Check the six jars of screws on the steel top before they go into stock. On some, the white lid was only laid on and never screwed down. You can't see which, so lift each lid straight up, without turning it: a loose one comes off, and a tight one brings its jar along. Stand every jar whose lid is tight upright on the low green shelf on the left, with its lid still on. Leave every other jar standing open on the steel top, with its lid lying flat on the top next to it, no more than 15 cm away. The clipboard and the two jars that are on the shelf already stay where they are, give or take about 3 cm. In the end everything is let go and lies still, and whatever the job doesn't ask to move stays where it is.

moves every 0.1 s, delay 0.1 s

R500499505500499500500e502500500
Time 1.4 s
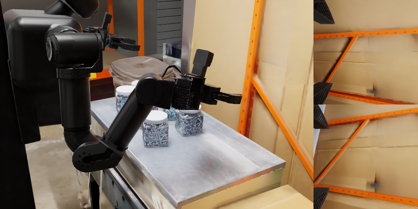C523 R562602515570529565568499427103e452626464 L482596663594523524524502403104e386629595

R498495519500494499500e509499501
R496489538500488498500e518497503
R493484556500483497500e527495505
R486480570499479496500e534493506
R478479579498475495500e539489507
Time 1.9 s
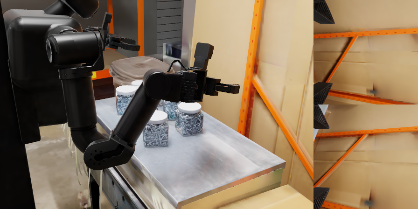C523 R559597532558527577580497440103e460625465 L482596663594523524524502403104e386629595

R470481582495472494500e544485507
R463487580492470494500e547480507
R457494573489470494500e548476507
R455504563486471494500e547471506
R456515550483472494500e545467504
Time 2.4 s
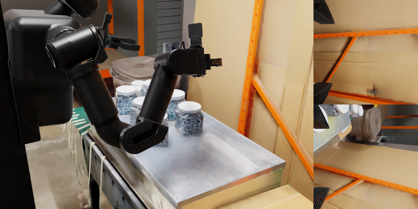C523 R541592570517535592598485488103e481616468 L482596663594523524524502403104e386629595

R462525534480474495500e542464502
R471533518478478495500e539462500
R481537502477482495500e534461498
R490540489476485496500e529461496
R500539479476489497500e525462495
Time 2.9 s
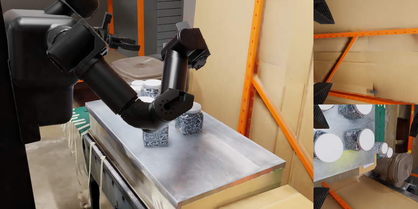C523 R524608581485566573592483534103e500599468 L482596663594523524524502403104e386629595

R508535471478493498500e520465493
R513529467480495499500e515469492
R516524466483497499500e511473492
R516518469486499499500e508478493
R512512475490500500500e505484494
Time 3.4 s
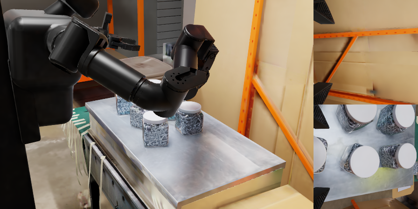C523 R527623567479587544588496548103e508584465 L482596663594523524524502403104e386629595

R508507485494500500500e503490497
R504503493e501496499
R501501498
hold
hold
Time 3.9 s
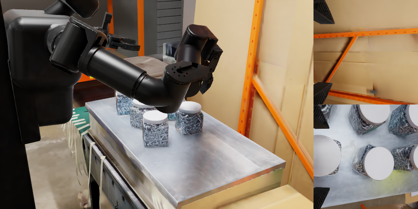C523 R530626562479590538587500548103e509580464 L482596663594523524524502403104e386629595

hold
R500508496
R499515493
R499523493
R498526496
R499523498
R499518498
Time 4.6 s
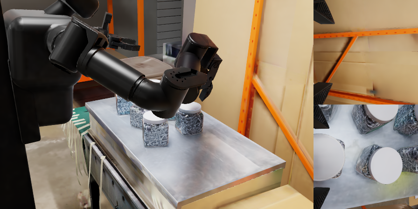C523 R530634560479590538587500549103e507583462 L482596663594523524524502403104e386629595

R500510499500501500469
R499504499500501500469
R500501500500500500474
R500498499500500500484
R500499499500500500484
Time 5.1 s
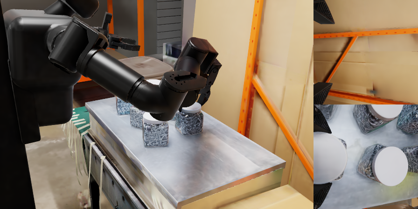C523 R530637559480590538588500548090e507584461 L482596663594523524524502403104e386629595

R500499499500500500484
R500494499
R500488499
R500477499
R500469499
R502469501
R502474501
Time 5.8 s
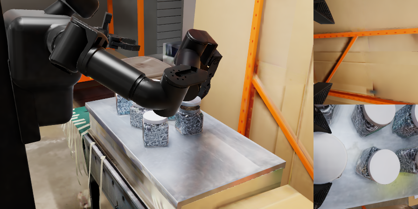C523 R529628559479590538588500548090e508581461 L482596663594523524524502403104e386629595

R501486500
R501494500
hold
hold
R505501492
R510503485
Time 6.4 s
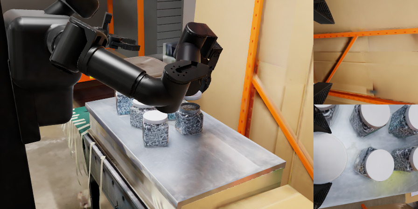C523 R530623559479590538588500548090e509579461 L482596663594523524524502403104e386629595

R515506477
R517508473
R518509470
R518510470
R517515473
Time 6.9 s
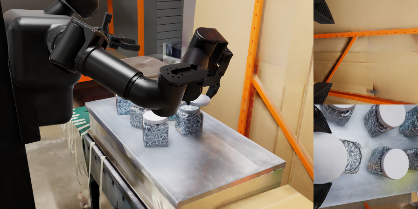C523 R537625547480590538587499549090e506578453 L482596663594523524524502403104e386629595

R515520475
R512526479
R510530482
R507533486
R505535489
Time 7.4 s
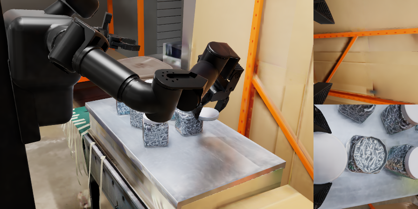C523 R544636537480590538587499548090e503579447 L482596663594523524524502403104e386629595

R502536492
R500534495
R498524498
R498520499
R499518500
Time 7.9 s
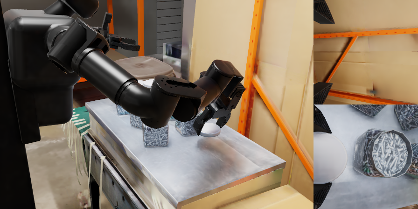C523 R546650534480590538588499548090e501583447 L482596663594523524524502403104e386629595

R498518500
R499515501
R499512501
R498510501
R498510500
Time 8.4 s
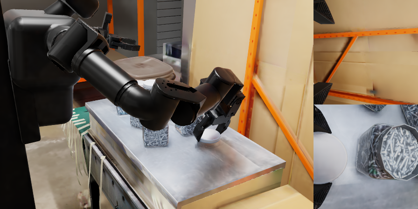C523 R546656534480590538588499548090e501585448 L482596663594523524524502403104e386629595

R498510500
R499510500
R499508501
R498505501499500500514
R498503501499500500514
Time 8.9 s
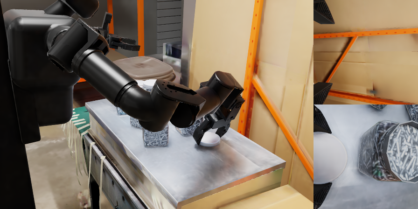C523 R546659534480590538588500548090e500586448 L482596663594523524524502403104e386629595

R498502502500500500512
R499501502500500500507
hold
hold
hold
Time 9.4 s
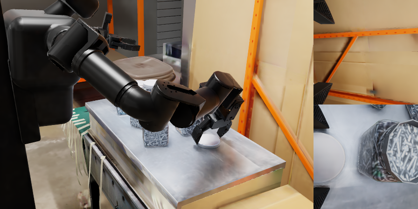C523 R545660534480591537588500548103e500586448 L482596663594523524524502403104e386629595

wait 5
R500494500
R500487500501499500500
R498472499
R496462499
R486456501
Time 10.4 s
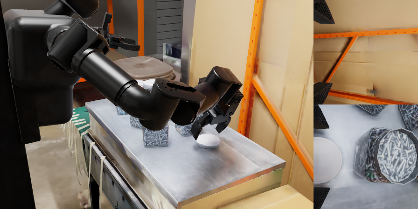C523 R544653534479590538587500548103e500584447 L482596663594523524524502403104e386629595

R476455501
R470462501
R469470501500498499500
R469478501500497499500
R471481500500497499500
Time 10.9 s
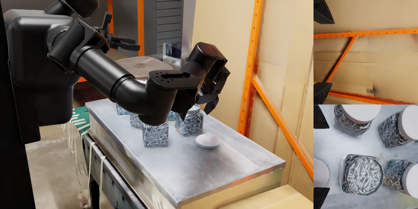C523 R530635535479590537587500550103e499577440 L482596663594523524524502403104e386629595

R471484500500496500500
R471486500500496500500
R470487500500496500500
R470487500500495499500
R470488500500495499500
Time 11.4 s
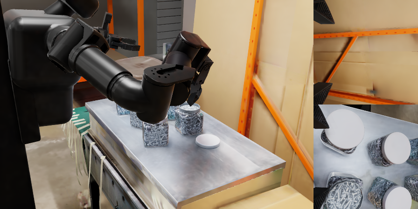C523 R514628536476590536583500556103e498574437 L482596663594523524524502403104e386629595

R472490501500496500500
R483493501
R486495501500498499500
R485496501
R484496501500498500500
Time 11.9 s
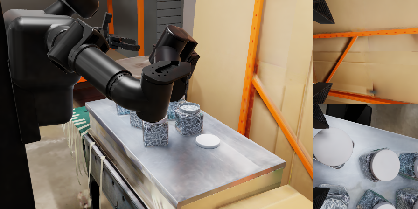C523 R503624536474590534580500560103e498573436 L482596663594523524524502403104e386629595

R488496500
R493497500
R495500501501499499500
R495503501
R493504499
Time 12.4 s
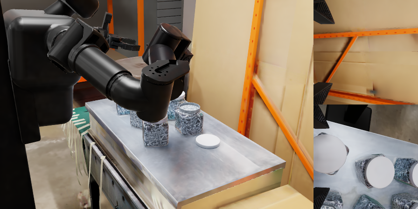C523 R498623537474590534579499562103e498573436 L482596663594523524524502403104e386629595

R494504499500499500500
R494504499
R495504499
R497503498
R499502498
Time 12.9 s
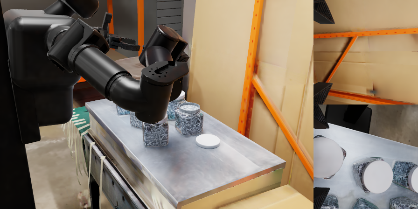C523 R495625537474590534578499563103e497573435 L482596663594523524524502403104e386629595

hold
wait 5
R501508500
R501516500
R500524499
R499527498
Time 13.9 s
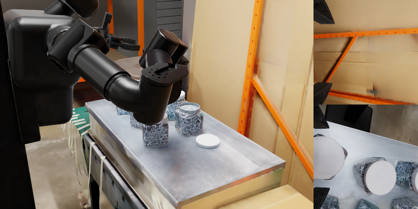C523 R495629537474590535578498563103e496574435 L482596663594523524524502403104e386629595

R499523498
R499517498
R500509499499500501469
R499503500499500501469
R500500501500500500474
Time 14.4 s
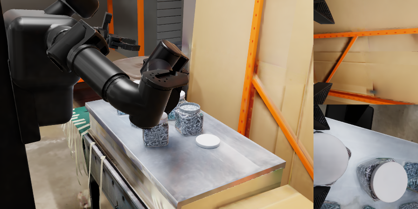C523 R496637536474590534578499562096e495576434 L482596663594523524524502403104e386629595

R498500501500499501483
R498500501500499501483
R498500501500500501483
R498495501
R498489501
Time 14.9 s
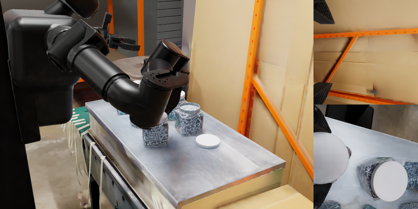C523 R496637536474590533578500562091e495576434 L482596663594523524524502403104e386629595

R499476501
R503465503
R507464505503499496490
R506470504502499497490
R505482503
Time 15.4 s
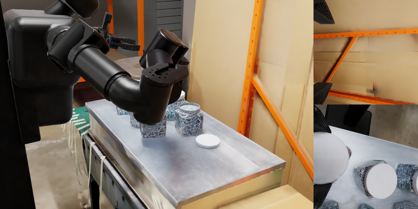C523 R494627535471590532578502563091e497574435 L482596663594523524524502403104e386629595

R505490504
R504494503
R504494503
R504494503
R504495503
R503497502
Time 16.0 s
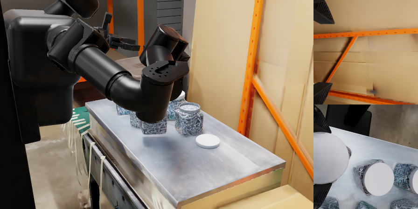C523 R495625536472590533578502563091e497573436 L482596663594523524524502403104e386629595

R501498501
R501498501
hold
hold
hold
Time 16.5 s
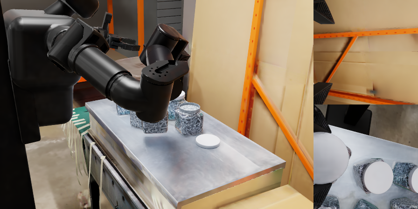C523 R495624536473590533578500563091e498573436 L482596663594523524524502403104e386629595

hold
R496505500500496500490
R493510501500492499490
R492517499500489500490
R493520499500487501490
R497514497499493502490
R498513498
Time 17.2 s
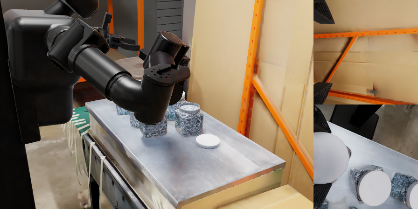C523 R493629537469590530567498575091e497574436 L482596663594523524524502403104e386629595

R498513499
R498514499
R497512499
R498510499
R498509499
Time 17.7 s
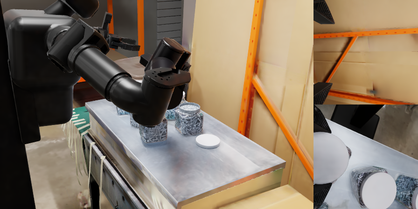C523 R493634537468590529566499575091e497576436 L482596663594523524524502403104e386629595

R498509499
R498509499
R497507499
R498505499499500500514
R498503500499500500514
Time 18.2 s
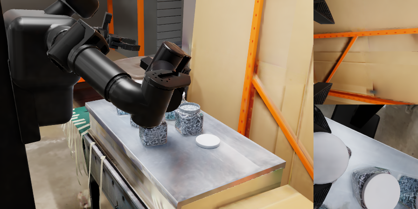C523 R493637537469590529566499575091e496577436 L482596663594523524524502403104e386629595

R497502499500500501511
R498503497499500501506
R499505496
R498504497
R499502499
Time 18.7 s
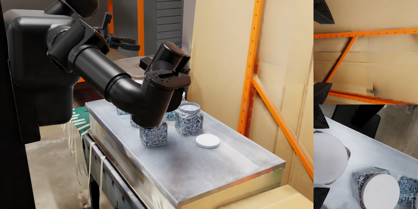C523 R493637537469591529566499575104e496577436 L482596663594523524524502403104e386629595

hold
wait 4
R499493500
R499485500
R506471492502501501500
R513462483503502502500
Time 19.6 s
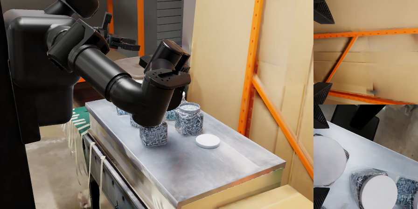C523 R492633536466590528566501575104e496574435 L482596663594523524524502403104e386629595

R523460471504505502500
R525461464505506504500
R529462460506507505500
R528464460506507505500
R528465459506507505500
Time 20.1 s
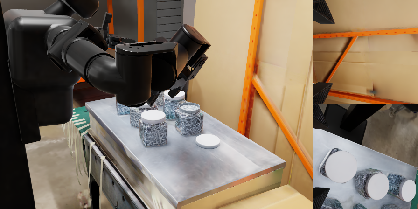C523 R500613521460583540570500571104e486554421 L482596663594523524524502403104e386629595

R527464459506507506500
R526465458506507505500
R526464460506506504500
R522470466504505503500
R519476473502504501500
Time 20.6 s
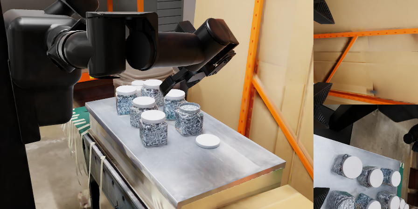C523 R511595502456573553577500564104e474539415 L482596663594523524524502403104e386629595

R510487486
R504495496
hold
hold
L504499497500501500500e502500501
L514495488499504498500e506499503
